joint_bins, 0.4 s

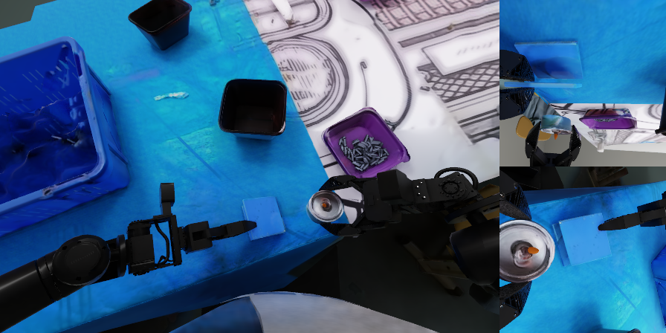R joints 20 -37 11 -126 14 19 69, 240 -96 83, 0 71 -71, 100 0 0, 76. L joints 24 63 -32 -118 107 20 -6, 189 71 66, 27 -84 -47, 14 -45 88, 7. Camera 145 40 649, 32 7 -94, 5 -100 -6

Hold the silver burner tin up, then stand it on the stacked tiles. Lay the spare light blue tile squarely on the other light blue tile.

128 128 128 128 128 128 128 96 123 121 124 136 124 131 126 0
